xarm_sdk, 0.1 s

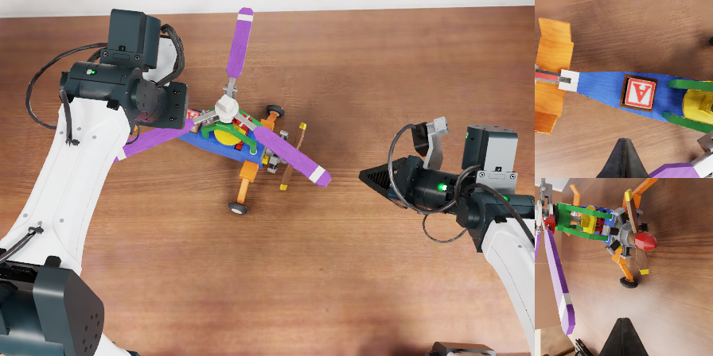R 301 -140 173, 42 76 -49, 0 -54 -84, 0. L 417 176 201, 41 -7 -91, -17 -99 0, 0. Camera 24 20 904, 36 0 -93, -3 -100 -1
right.set_servo_cartesian([301.3, -140.2, 172.9, -120.4, -13.1, -21.3])
right.set_gripper_position(0)
left.set_servo_cartesian([417.4, 175.7, 201.4, -179.7, -24.9, -10.0])
left.set_gripper_position(0)

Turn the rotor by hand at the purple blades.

right.set_servo_cartesian([301.3, -140.3, 173.0, -120.4, -13.0, -21.3])
left.set_servo_cartesian([408.8, 173.4, 184.8, -179.9, -25.1, -10.3])
